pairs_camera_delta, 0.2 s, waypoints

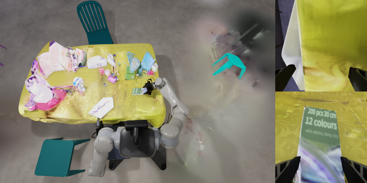R 68 -6 1340, -63 31 72, -4 -93 36, 64. L -391 287 1293, -14 -92 37, 2 37 93, 82. Camera 1275, -2 -37 -93

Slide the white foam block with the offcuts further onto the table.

R: position x=+0 y=+0 z=+0 grip=-41 | L: position x=+2 y=-4 z=+1 rotation rx=+0.1 ry=+0.0 rz=-0.1 grip=+1
